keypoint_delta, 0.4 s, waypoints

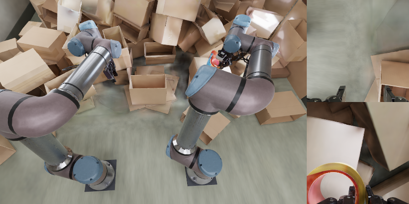R 420 773 730, 0 100 -1, 23 -1 -97, 18. L -239 747 621, 26 93 -27, -1 28 96, 60. Camera 1119, -1 86 52, 100 1 0

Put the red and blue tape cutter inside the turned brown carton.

R353515527499500481506501524 L500500500500499496500501504
